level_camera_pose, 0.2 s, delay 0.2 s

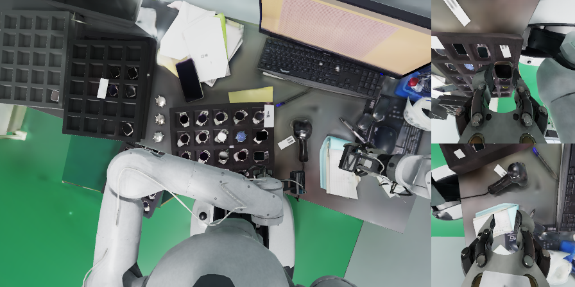R 281 845 -40, -55 82 17, 30 0 95, 42. L 26 864 -132, 0 100 5, 3 5 -100, 35. Camera 991, -15 99 -1, 99 15 0
R570711240445582517530500595042 L507716217500600505503505400035

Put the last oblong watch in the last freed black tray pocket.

L506729217499600505504505400031
